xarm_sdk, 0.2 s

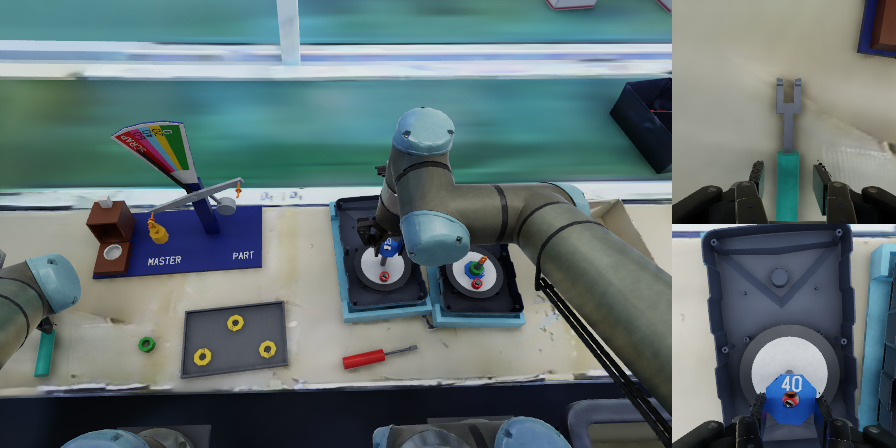R 366 -136 124, 0 0 -100, -1 -100 0, 41. L 242 525 53, 0 0 -100, 19 -98 0, 43. Camera 4 1 799, 53 -5 -85, -3 -100 4
right.set_servo_cartesian([366.2, -136.0, 124.3, 179.9, 0.2, -0.6])
right.set_gripper_position(401)
left.set_servo_cartesian([241.5, 525.3, 53.0, 179.8, 0.1, 10.9])
left.set_gripper_position(414)

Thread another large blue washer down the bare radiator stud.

right.set_servo_cartesian([366.3, -137.1, 113.3, 179.8, 0.1, -0.8])
right.set_gripper_position(9)
left.set_servo_cartesian([241.3, 525.1, 53.0, 179.8, 0.2, 10.9])
left.set_gripper_position(408)
